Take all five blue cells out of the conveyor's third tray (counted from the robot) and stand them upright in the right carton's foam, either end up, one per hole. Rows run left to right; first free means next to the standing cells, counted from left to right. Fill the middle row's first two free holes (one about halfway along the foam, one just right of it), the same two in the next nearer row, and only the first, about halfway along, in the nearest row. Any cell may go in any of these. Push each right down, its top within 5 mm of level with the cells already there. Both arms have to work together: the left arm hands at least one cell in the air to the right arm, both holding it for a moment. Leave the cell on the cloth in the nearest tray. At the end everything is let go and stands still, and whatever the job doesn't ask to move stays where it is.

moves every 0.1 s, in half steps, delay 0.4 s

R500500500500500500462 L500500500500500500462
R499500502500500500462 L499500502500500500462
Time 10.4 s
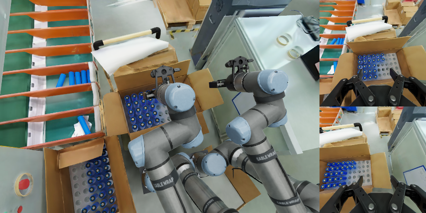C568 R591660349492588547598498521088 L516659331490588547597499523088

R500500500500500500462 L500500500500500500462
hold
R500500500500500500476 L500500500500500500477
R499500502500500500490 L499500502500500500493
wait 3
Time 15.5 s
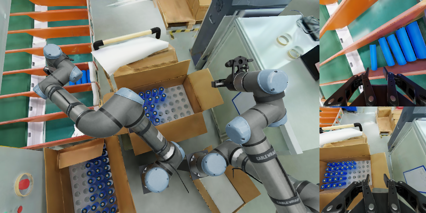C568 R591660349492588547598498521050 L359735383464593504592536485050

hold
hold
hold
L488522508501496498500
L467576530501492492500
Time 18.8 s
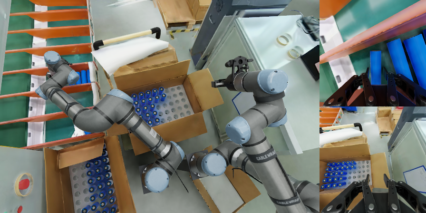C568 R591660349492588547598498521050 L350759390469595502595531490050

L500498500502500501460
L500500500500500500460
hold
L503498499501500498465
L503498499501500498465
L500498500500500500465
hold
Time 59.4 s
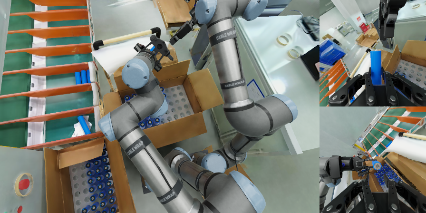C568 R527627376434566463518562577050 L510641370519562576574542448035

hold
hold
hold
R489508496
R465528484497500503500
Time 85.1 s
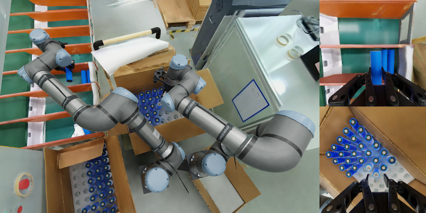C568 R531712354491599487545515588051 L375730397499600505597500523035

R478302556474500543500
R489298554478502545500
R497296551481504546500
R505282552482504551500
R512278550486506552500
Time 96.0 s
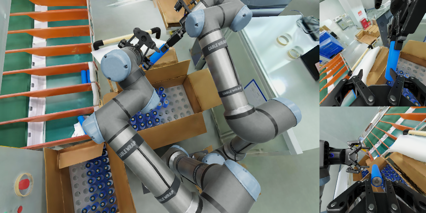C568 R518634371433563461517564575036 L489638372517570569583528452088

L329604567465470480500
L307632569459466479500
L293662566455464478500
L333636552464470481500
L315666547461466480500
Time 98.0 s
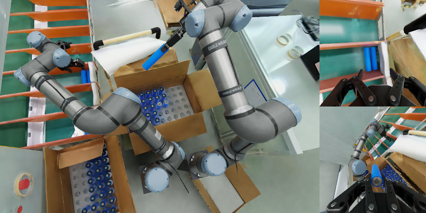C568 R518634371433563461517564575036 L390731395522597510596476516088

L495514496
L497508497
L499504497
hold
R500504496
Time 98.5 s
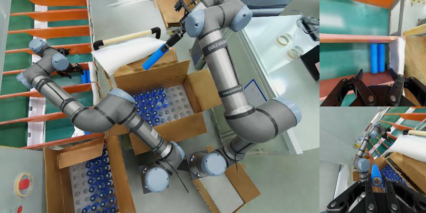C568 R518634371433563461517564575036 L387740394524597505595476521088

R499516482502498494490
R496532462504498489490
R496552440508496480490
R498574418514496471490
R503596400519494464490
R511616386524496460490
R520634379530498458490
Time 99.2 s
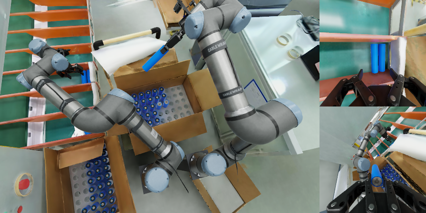C568 R518637368435566461518563576036 L386741393524597505595475521088

R531648379534500458490
R541658381539504457490
R551664389543508461490
R560666399546510465490
R565664412547514469490
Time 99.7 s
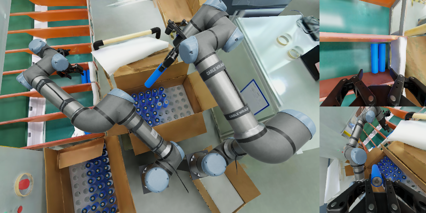C568 R519653352451581468527549583036 L386741393524597505595475521088

R568658426546514475490
R569646441544516481490
R565632455542516487490
R558614467538514491490
R548592476530512495490
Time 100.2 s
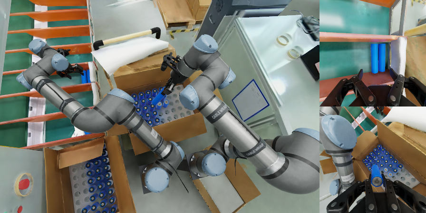C568 R527677336467594490538523589036 L386741393524597505595475521088

R536566484522510498490
R523542490513506499490
R513524494508504501490
R507512499
R503506499
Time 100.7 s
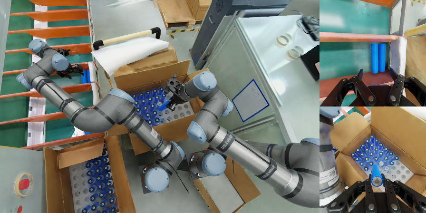C568 R535695330473596511546503589036 L386741393524597505595475521088

hold
hold
hold
hold
L499536514503500497500
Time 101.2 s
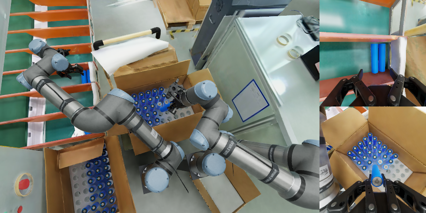C568 R537698329472595514547500588036 L386741393524597505595475521088

L497602540510498491500
L496636552513498488500
L497620546513498490500
L498584532509498493500
L498548516506498496500
L499524508
L499512504
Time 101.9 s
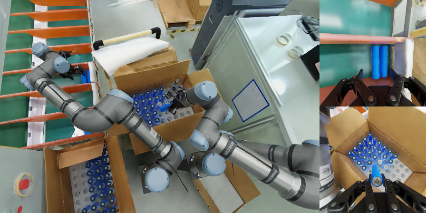C568 R537698329472595514547500588036 L386752398527596509594471521088

L499508502
L500504500
hold
hold
hold
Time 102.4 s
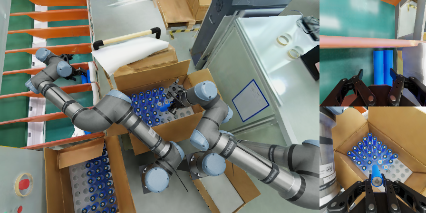C568 R537698329472595514547500588036 L386758400529595512593469521088

R499524502
R496576505
R497628503
R500640500
R503614499
R503576497
R503542499
R503522499
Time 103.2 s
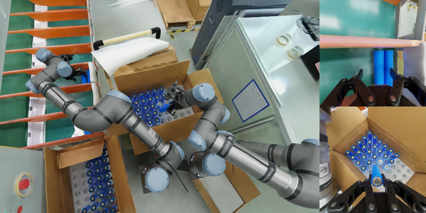C568 R536707330472595515547500588036 L386758400529595512593469521088

R502510501
R500506500
hold
hold
hold
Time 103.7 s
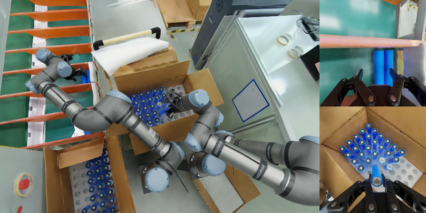C568 R537716329472595515547500588036 L386758400529595512593469521088

R500510500 L500508500
R500520500 L498516499
R500522500 L498516499
R500522500 L498516499
R503516499 L500512500
R503512497 L500508500
R503506497499500497490 L500506500
R503504497498500495490 L500504500
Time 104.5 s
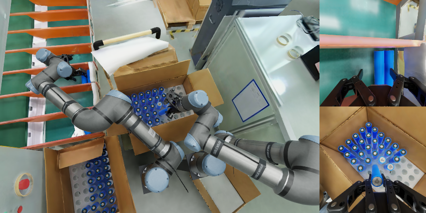C568 R537719330472595515547500588036 L386759400529595512593469521088

R497502501496500490490
R491502507493500486490
R484502509490500481490
R480502512488500480490
R480502512488500480490
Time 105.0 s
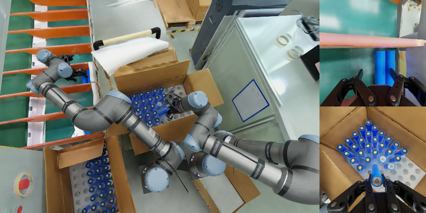C568 R537720329474595514547500588036 L386760400529595512593469521088

R481502510490500481490
R483502510491500484490
R484504509491500484490
R486504507493500486490
R486504507493500486490
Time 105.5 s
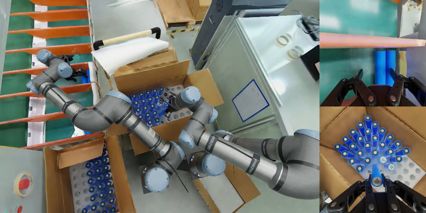C568 R535721331483598509547500588036 L386760400529595512593469521088

R486502507494500489490
R489502506496500490490
R490502504495500491490
R491502505497500492490
R492502503497500492490
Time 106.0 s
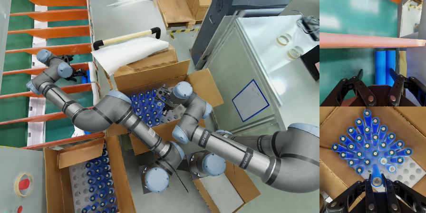C568 R533721332490599505547500588036 L386760400529595512593469521088

R494504504499500493490
R494504504498500495490
R494504504498500495490
R494504504
R494504504498500495490
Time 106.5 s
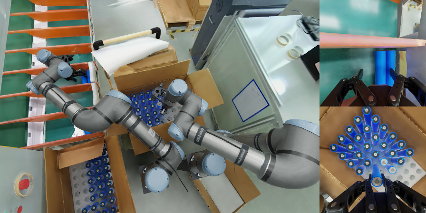C568 R531722332495600502547500588036 L386760400529595512593469521088

R494504504498500495490
R494504504498500495490
R494504504498500495490
R494504504498500495490
R495502502
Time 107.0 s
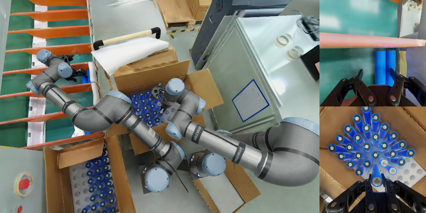C568 R531723333497600501547500588036 L386760400529595512593469521088

R497502503
hold
hold
hold
hold
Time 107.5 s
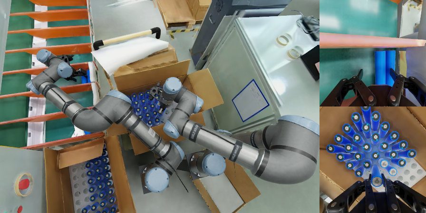C568 R530724333500600500547500588036 L386760400529595512593469521088

hold
R497528501
R497582501
R500610500
R501600498
R503572497
R503542497
R503522497
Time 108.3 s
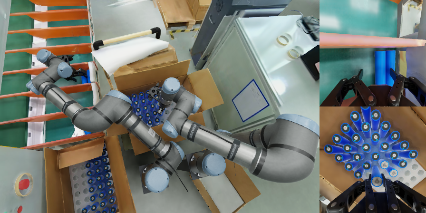C568 R529729334500600500547500588036 L386760400529595512593469521088

R501512498
R501506498
R501504498
hold
R501500498498500499515
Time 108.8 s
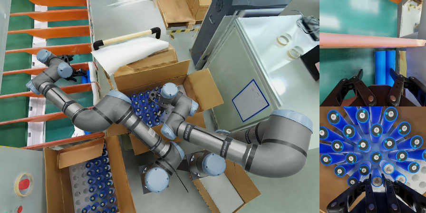C568 R529737334500600500547500588036 L386760400529595512593469521088

R501498498498500499515
R501486498498500499515
R501474498498500499515
R500462500500500500512
R500454500
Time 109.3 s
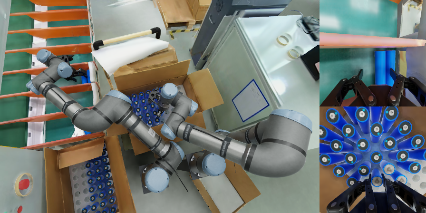C568 R529738334500600500547500588036 L386760400529595512593469521088

R500450500
R500448500
R500446500
R500448500
R500460500
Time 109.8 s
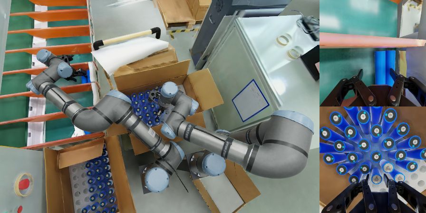C568 R530734333500600500547500588050 L386760400529595512593469521088

R500472500
R500484500
R500490500
R499494502
hold
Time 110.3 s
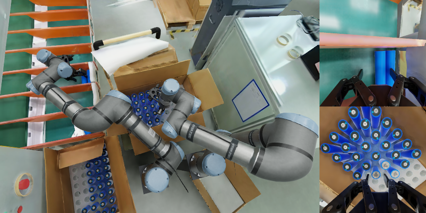C568 R530727333500600500547500588050 L386760400529595512593469521088

hold
hold
hold
hold
L500500500500500500460
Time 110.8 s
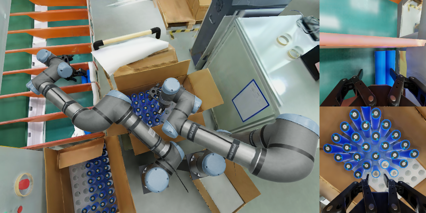C568 R530726333500600500547500588050 L386760400529595512593469521088

L500500500500500500460
L500500500500500500460
hold
L500500500500500500460
L500500500500500500460
L500500500500500500460
L500500500500500500460
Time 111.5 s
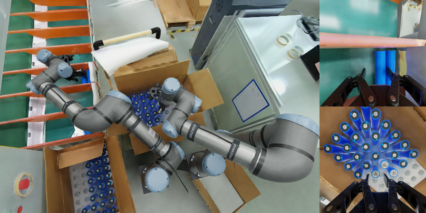C568 R530726334500600500547500588050 L386760400529595512593469521057

L500500500500500500465
L500500500500500500466
L500500500500500500465
hold
L497440501500502506490
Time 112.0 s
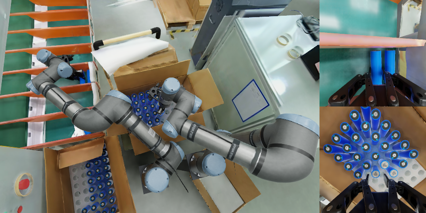C568 R530726334500600500547500588050 L386760400529595512593469521035

L496326499496502520490
L499266493493502527490
L500290496495502524490
L502348494497500518490
L503412497498500510490
L503454499
L502476501
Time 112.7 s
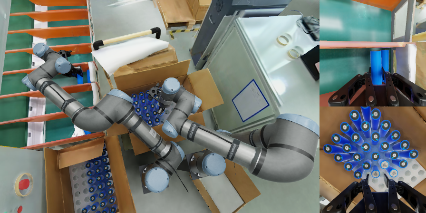C568 R530726334500600500547500588050 L385742400522597510595476521035

L502486501
L501490503
L501494503
L499496502
hold
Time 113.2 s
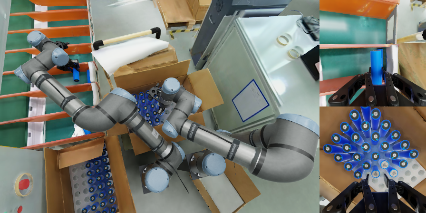C568 R530726334500600500547500588050 L386731399518598509596480521035

hold
hold
hold
hold
hold
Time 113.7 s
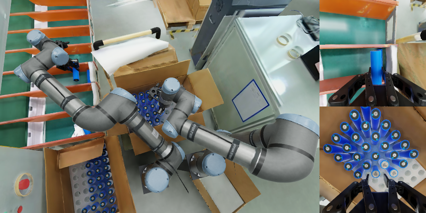C568 R530726334500600500547500588050 L386730399518598509596481521035

R497494501
R489480506495500502500
R478454517489500506500
R463422533482498512500
R453390548476498518500
R445356562471498523500
R444324577468498530500
R447296589466498536500
R456270599466498542500
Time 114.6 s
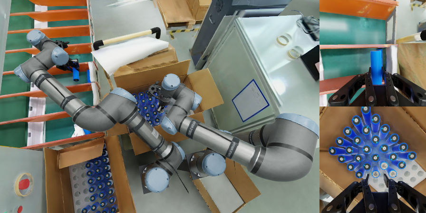C568 R527720336497600495547506588050 L386730399518598509596481521035

R471318579473500535500
R482304583476500540500
R493292588478502543500
R503268594480502550500
R506312576486502542500
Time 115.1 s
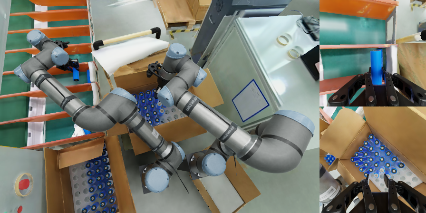C568 R519692348481596478543529586050 L386731399518598509596481521035

R517306576487504542500
R527304573491504544500
R536298572492506546500
R544300569494506547500
R545318559497508544500
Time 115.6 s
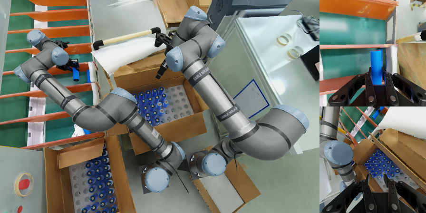C568 R518662360461586468535546581050 L386731399518598509596481521035

R542348547499506536500
R534388533500506528500
R522428522501504518500
R514458512500502511500
R506478507500502506500
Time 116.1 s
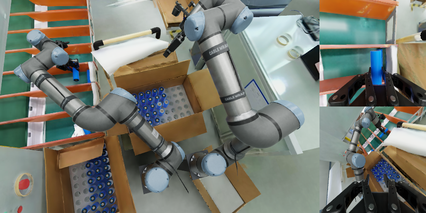C568 R524634370441574467526556579050 L386731399518598509596481521035

R503488503
R501494503
R502496501
hold
L504492501502502501490
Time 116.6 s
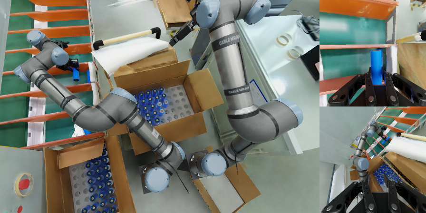C568 R526625373435569468523558578050 L386731399518598509596481521035

L517472507506504502490
L535438516511508504490
L559396526519514507490
L588356533526522510490
L618320534533528513490
L652290530541534516490
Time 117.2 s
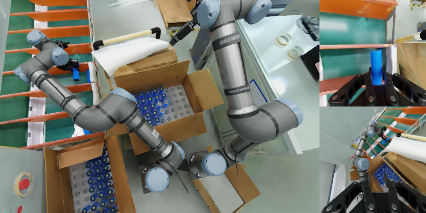C568 R526625373435569468523558578050 L387729399518598510596481520035

L627330523533528513490
L650316513537532515490
L679304500543536517490
L648342497533528513490
L681326484540534518490
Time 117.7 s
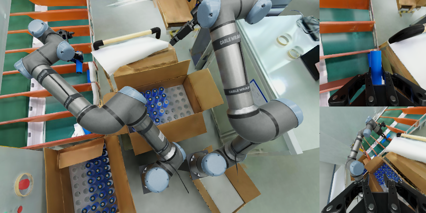C568 R526625373435569468523558578050 L402705404514596523599485504035

L709318467544540520490
L673356470536532517490
L703348454541538521490
L728350436545542522490
L686384445536534519490
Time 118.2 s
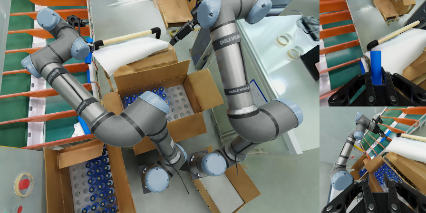C568 R526625373435569468523558578050 L426679404512591539599494486035

L712382427541538521490
L725392411542540523490
L680418426534532518490
L696424413537534521490
L700436403539536522490
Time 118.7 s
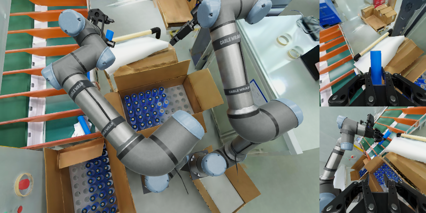C568 R526625373435569468523558578050 L456658396512583555594509467035

L706444393540538523490
L703456390539536522490
L682468396535534520490
L650480411529528518490
L610488434523520513490
